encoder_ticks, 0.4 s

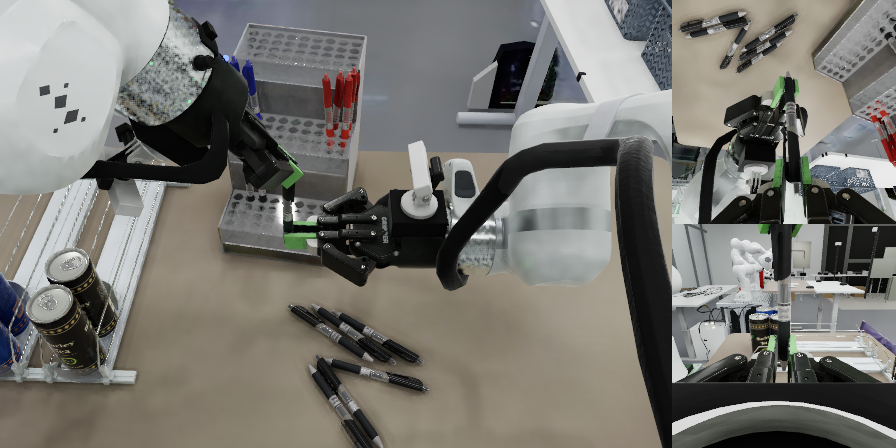R joints 32 6 -6 -136 112 104 -144, 430 41 204, 0 100 -1, 100 0 0, 10. L joints -22 -22 -14 -132 -28 138 -134, 428 45 308, 24 -50 -83, 90 44 -1, 16. Camera 8 5 719, 65 -2 -76, 0 -100 2
2408,2119,1982,500,3327,3235,407,10,1802,1798,1893,548,1731,3621,519,16

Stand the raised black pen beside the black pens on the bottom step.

2405,2104,1974,488,3315,3232,412,24,1805,1797,1894,551,1733,3621,522,0
